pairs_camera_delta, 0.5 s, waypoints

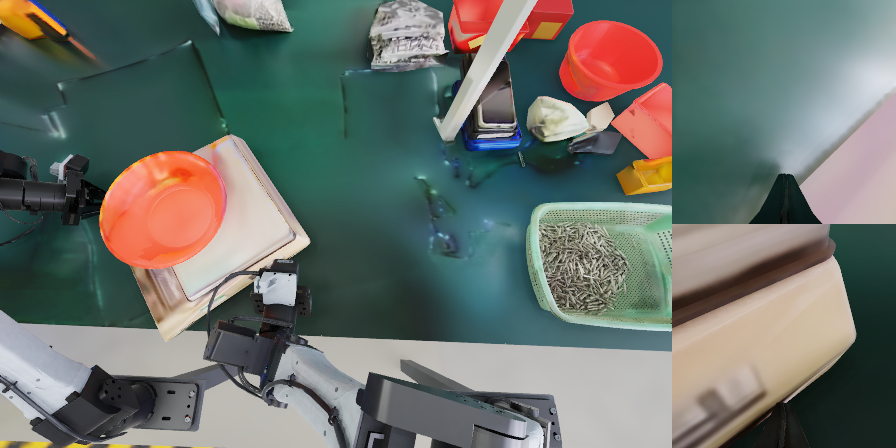R -93 82 594, 4 -74 67, 100 5 -1, 0. L -472 -47 658, 71 4 71, 60 -56 -57, 0. Camera 617, -2 -32 -95

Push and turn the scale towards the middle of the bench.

R: position x=+17 y=-43 z=-9 rotation rx=+1.4 ry=-0.8 rz=+4.0 | L: position x=+17 y=+34 z=-11 rotation rx=-4.8 ry=+5.0 rz=+7.8
